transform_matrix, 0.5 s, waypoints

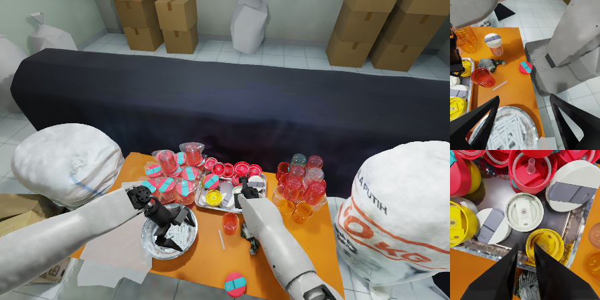R 614 -24 68, 39 4 -92, 10 -99 0, 28. L 390 196 254, -34 -66 -67, -92 36 12, 89. Base. Camera 158 60 965, 66 1 -75, 0 -100 0
right matrix: 0.915 0.103 0.391 0.614 0.095 -0.995 0.039 -0.024 0.393 0.001 -0.920 0.068; gripper: 0.028
left matrix: -0.162 -0.925 -0.344 0.390 -0.664 0.360 -0.655 0.196 0.730 0.122 -0.673 0.254; gripper: 0.089
base: 0.000 0.000 0.000

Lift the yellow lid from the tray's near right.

right matrix: 0.930 -0.133 0.343 0.614 -0.122 -0.991 -0.054 -0.034 0.347 0.009 -0.938 0.052; gripper: 0.027
left matrix: -0.163 -0.924 -0.345 0.389 -0.663 0.362 -0.655 0.196 0.730 0.122 -0.672 0.254; gripper: 0.090
